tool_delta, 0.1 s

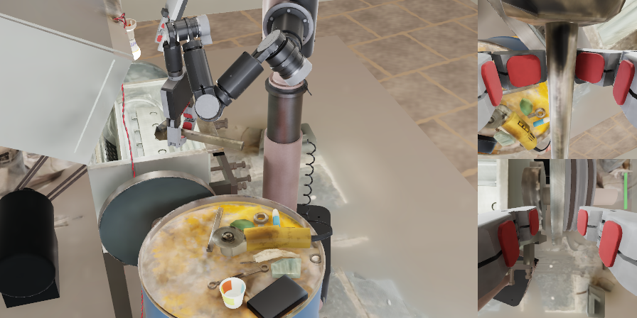R -345 1203 2377, -39 92 -9, -24 0 97, 62. L -181 1165 1603, 4 100 9, 37 -9 92, 0. Base. Head 14 58. Camera 1378, 0 61 79, 100 0 0

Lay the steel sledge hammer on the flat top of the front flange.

R500500500500500500499 L515552528498494522500 B500500500 E499500
